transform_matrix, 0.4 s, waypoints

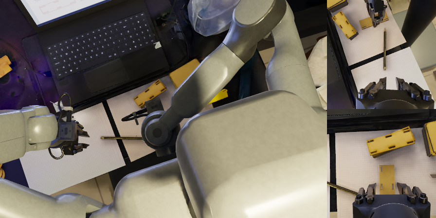R 225 25 14, 18 1 -98, 3 -100 0, 51. L 232 234 104, -8 -24 -97, -95 33 0, 23. Camera 66 57 1283, 15 -5 -99, -31 -95 0
right matrix: 0.984 0.030 0.178 0.225 0.030 -1.000 0.005 0.025 0.178 0.000 -0.984 0.014; gripper: 0.051
left matrix: -0.316 -0.945 -0.084 0.232 -0.913 0.327 -0.245 0.234 0.259 0.000 -0.966 0.104; gripper: 0.023

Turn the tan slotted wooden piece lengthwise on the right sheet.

right matrix: 0.983 0.029 0.179 0.225 0.029 -1.000 0.005 0.020 0.179 0.000 -0.984 0.053; gripper: 0.052
left gripper: 0.024
